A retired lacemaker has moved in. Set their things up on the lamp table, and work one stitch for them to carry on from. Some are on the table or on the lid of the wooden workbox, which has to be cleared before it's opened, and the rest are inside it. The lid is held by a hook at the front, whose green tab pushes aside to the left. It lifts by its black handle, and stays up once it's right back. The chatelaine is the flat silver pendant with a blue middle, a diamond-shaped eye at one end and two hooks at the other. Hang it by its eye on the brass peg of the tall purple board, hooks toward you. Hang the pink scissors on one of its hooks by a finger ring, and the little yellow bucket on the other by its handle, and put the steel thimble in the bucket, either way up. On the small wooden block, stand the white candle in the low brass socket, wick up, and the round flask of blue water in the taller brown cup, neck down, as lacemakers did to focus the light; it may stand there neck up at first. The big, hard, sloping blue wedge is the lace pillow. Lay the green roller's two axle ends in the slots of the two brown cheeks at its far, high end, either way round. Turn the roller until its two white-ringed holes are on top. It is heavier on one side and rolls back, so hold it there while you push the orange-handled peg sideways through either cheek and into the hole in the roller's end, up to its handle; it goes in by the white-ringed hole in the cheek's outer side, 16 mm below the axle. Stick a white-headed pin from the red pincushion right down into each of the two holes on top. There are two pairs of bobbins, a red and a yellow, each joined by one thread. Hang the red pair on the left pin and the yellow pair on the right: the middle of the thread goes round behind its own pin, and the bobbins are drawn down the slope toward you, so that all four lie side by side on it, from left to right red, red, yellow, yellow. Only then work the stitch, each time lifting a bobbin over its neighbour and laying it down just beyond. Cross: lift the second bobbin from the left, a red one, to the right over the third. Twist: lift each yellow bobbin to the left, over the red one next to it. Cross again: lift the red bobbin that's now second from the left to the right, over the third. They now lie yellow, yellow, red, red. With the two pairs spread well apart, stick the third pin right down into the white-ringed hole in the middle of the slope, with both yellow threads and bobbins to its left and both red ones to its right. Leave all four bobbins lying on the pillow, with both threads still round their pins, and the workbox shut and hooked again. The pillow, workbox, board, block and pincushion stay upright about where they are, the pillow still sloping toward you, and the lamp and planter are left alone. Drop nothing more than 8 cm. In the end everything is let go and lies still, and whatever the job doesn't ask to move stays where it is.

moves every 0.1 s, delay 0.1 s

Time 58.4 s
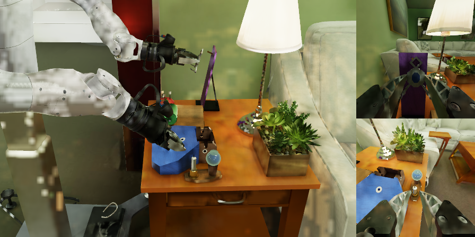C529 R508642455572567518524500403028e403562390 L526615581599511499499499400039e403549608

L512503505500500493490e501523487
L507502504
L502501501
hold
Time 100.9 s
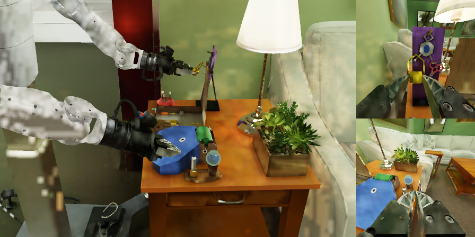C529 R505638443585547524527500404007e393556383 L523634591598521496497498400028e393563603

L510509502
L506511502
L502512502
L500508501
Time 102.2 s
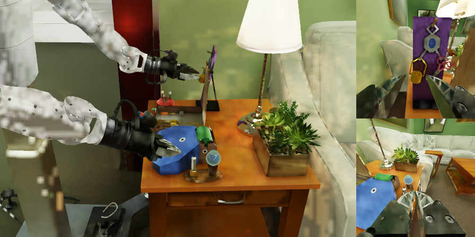C529 R505638443585547524527500404007e393556383 L526638592598521497497498400050e397567599

hold
hold
hold
L495499499
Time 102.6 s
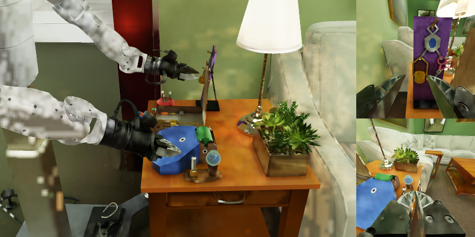C529 R505638443585547524527500404007e393556383 L526639592598521497497498400051e396566599

L489496500
L484490497
L483486492
L487488489
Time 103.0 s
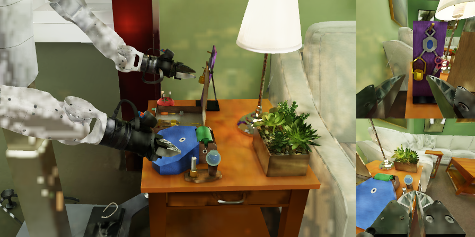C529 R505638443585547524527500404007e393556383 L522636591598521497498498400051e394564602

L492492492
L497496497
L499498500
L500498501
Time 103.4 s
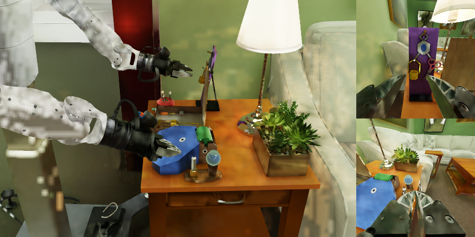C529 R505638443585547524527500404007e393556383 L519634588598521496497497400051e391561604

L500498501
L500498502
hold
hold
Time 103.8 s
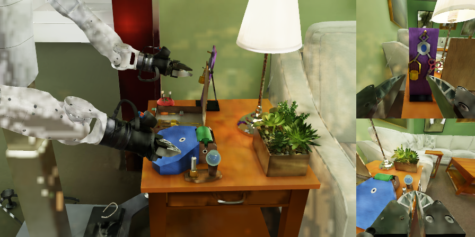C529 R505638443585547524527500404007e393556383 L519634589598521497497498400051e391561604

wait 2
L498504495499496503500
L496507489498492507500
L491515473494485514491
L488521464492478518491
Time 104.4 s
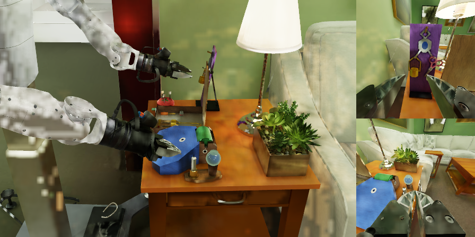C529 R505638443585547524527500404007e393556383 L517637587595529506508496400049e392562603

L487522451490476520488
L488521451489474521492
L491518453490474520491
L492518454490474520494e532537437
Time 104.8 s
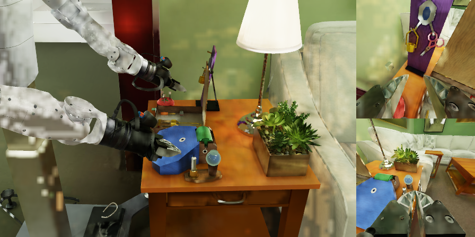C529 R505638443585547524527500404007e393556383 L510648572574559534546493411035e397573592

L494515463492478517494e529527441
L495513470493482513500
L497509482496488509500
L500506487497493506500
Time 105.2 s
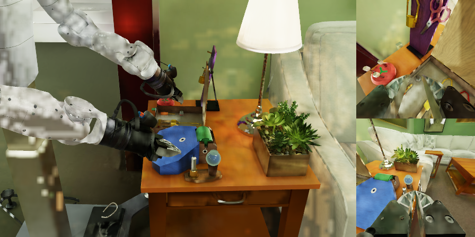C529 R505638443585547524527500404007e393556383 L506655559546576545571498429028e408582572

L501502495499497503500
L501500498
hold
hold
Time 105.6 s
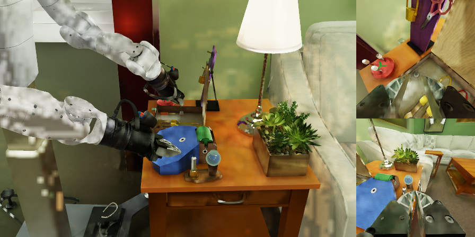C529 R505638443585547524527500404007e393556383 L506656557542579545574500432028e411583568

L503509501
L506517504500499500500
L507523506
L508524506
L504517505
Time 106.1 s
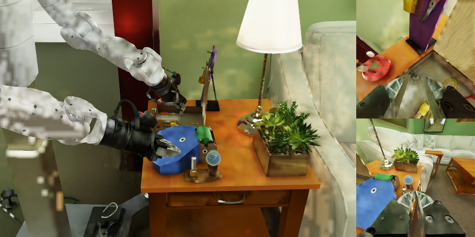C529 R505638443585547524527500404007e393556383 L508663559541579545574500433028e412583566

L502508503
L502503500500500500479
L502500499500500500479
L501499498500500499489
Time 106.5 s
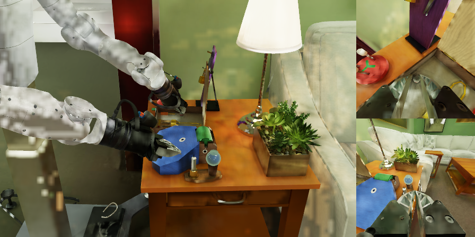C529 R505638443585547524527500404007e393556383 L508667560541579546574500433016e413583564

L501499498500500499493
L500500498500500500493
L500501498500500500493
hold
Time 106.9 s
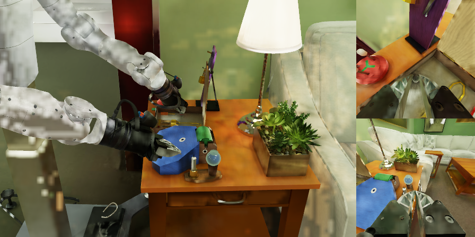C529 R505638443585547524527500404007e393556383 L509666560541579546575500433014e413583564

hold
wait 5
L501491501499502500490
L501482502499503501490
L505466516500511502490
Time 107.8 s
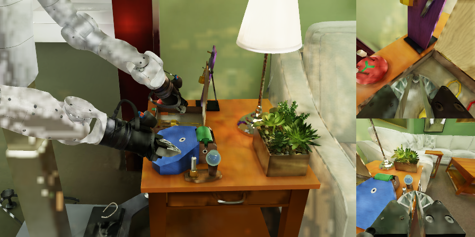C529 R505638443585547524527500404007e393556383 L509664559542579545573500432014e413582567

L509455525499520502490
L515452542499528502490
L517457548499533503490
L517461554500533503490e485455558
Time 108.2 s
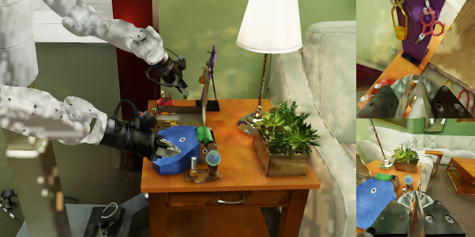C529 R505638443585547524527500404007e393556383 L514649569551582527547500412014e408574586

L517463553499532503490e491452546
L518472543499524503490
L519479537501517502490
L517490516500510501490
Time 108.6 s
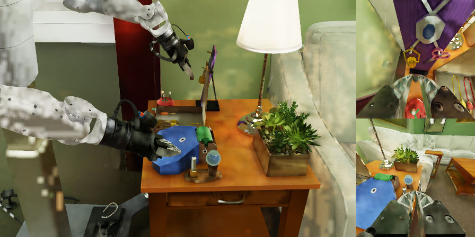C529 R505638443585547524527500404007e393556383 L521636586554584503506499400014e406558602

L514495510501504501490
L507499501
L502500500e504495501
Le502495502
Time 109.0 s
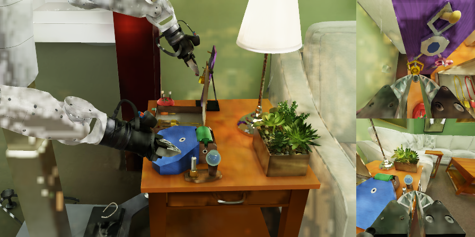C529 R505638443585547524527500404007e393556383 L525634589553585499499500400014e410555602

L500500503
L500499502
hold
hold
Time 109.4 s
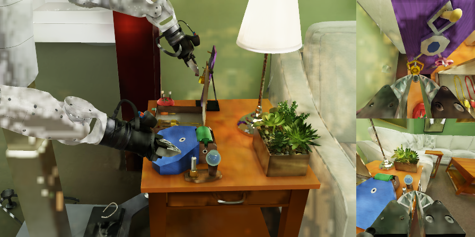C529 R505638443585547524527500404007e393556383 L525634589553585500499500400014e411554602

hold
L504501501
L509501501
L514501499
L517500498
L513503499
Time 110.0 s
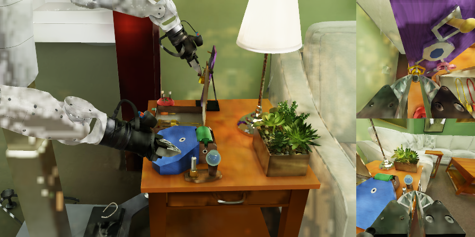C529 R505638443585547524527500404007e393556383 L529635590553585500499500400014e413554601

L508505500e509495497
L502508500e505495500
L500508501
L499507501
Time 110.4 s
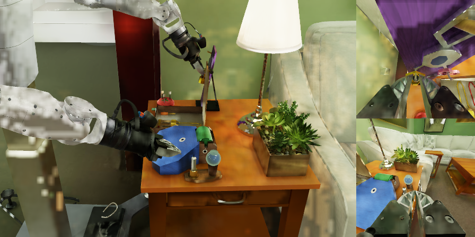C529 R505638443585547524527500404007e393556383 L532637589553585500499500400014e417553599

L499505500
L499503498
L499502498
L500501499
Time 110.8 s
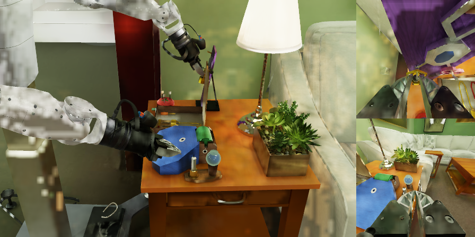C529 R505638443585547524527500404007e393556383 L531638590553585500500500400014e417554599

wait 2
L500501499500500500514
L500501499500500500509
L500501499500500500506
hold
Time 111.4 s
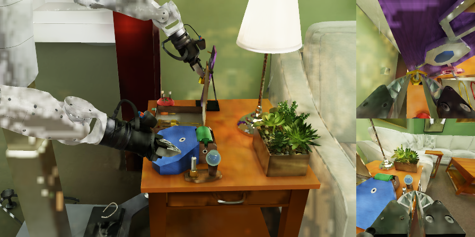C529 R505638443585547524527500404007e393556383 L531638589553585500499500400023e417554599

hold
hold
L498493500
L495486500
L483484501500500504500
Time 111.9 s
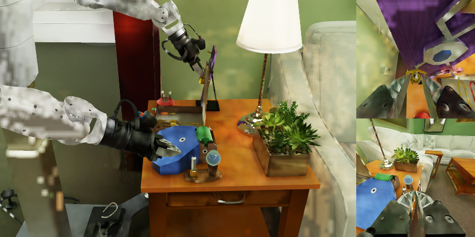C529 R505638443585547524527500404007e393556383 L531637589553585500499500400023e416553600

L473487502500500508500
L477491501500500507500
L484493501500500505500
L491497500e499489506
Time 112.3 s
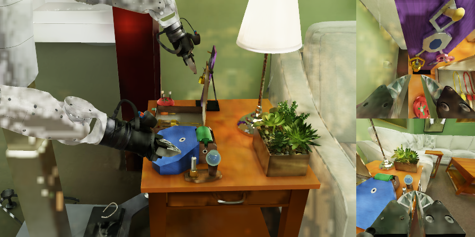C529 R505638443585547524527500404007e393556383 L522633589545589500500500400023e413550603

L498498501e501490504
L501498502
L501497501
L501498501
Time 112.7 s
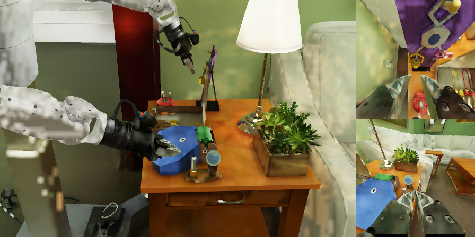C529 R505638443585547524527500404007e393556383 L521633589543590500499500400023e413548604

L501498501
hold
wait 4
L495504495501500500500
L491508490502501500500
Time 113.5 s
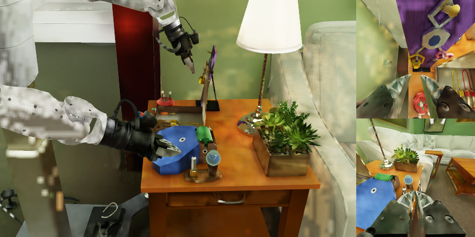C529 R505638443585547524527500404007e393556383 L521633589544590500500500400023e413548604

L480519477504501500500
L472526468507501500500
L464533458508502502495e495512497
L462534454507503502495e498515493
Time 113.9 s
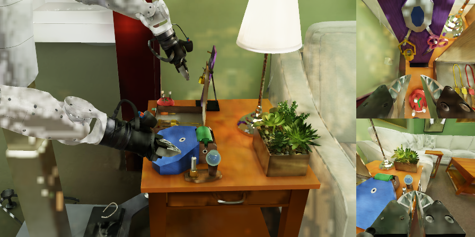C529 R505638443585547524527500404007e393556383 L513640582544589508500509400022e410552604

L462534455507503502495
L464533457507502501500
L470528463506502501500
L474523469505502502500
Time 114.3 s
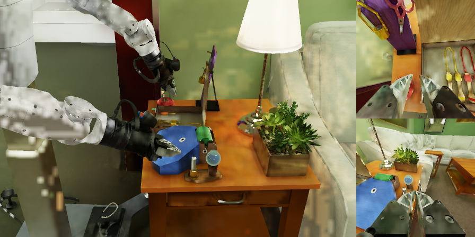C529 R505638443585547524527500404007e393556383 L500652566544588517498520402017e410559600

L483515480503501501500
L489510485
L495505494
L498502496
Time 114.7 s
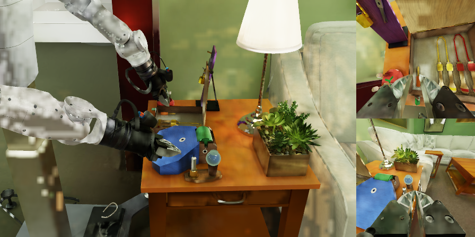C529 R505638443585547524527500404007e393556383 L494657559543588520497524403017e410564596

L499501498
L499501498
L499501498
L499501498
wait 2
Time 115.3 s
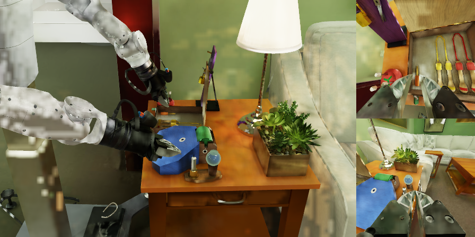C529 R505638443585547524527500404007e393556383 L494657559543588520497524403017e410564596

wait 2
L502506501
L505512502501501500500
L506519504
L508521504
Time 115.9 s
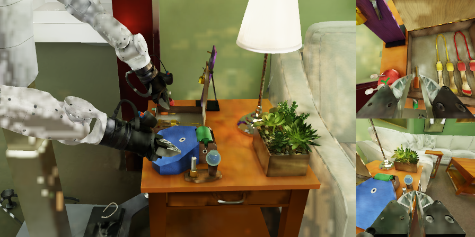C529 R505638443585547524527500404007e393556383 L495661559543588520496524403017e410565594

L507519505
L506515504
L504509503
L503504502
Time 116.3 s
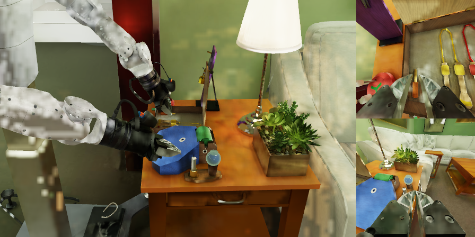C529 R505638443585547524527500404007e393556383 L497668560543588520496524403017e412567592

L503501501500501500483
L502499501500501500483
L501499501500500500494
L501499502
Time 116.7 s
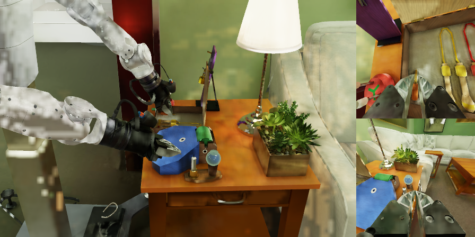C529 R505638443585547524527500404007e393556383 L498668560543588520495524403005e412567591

L501499502
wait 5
L505499495496500500496
L510499491492500500496
L516498489488500500496
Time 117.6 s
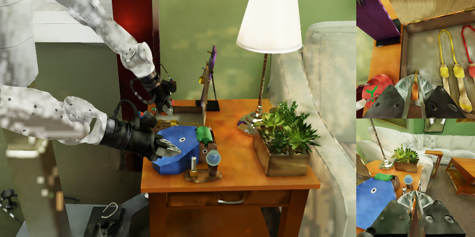C529 R505638443585547524527500404007e393556383 L499668558543589516495520402005e413567591

L517499488485500501496
L514499493488499501496
L510500498492499500496
L504500498496500500521
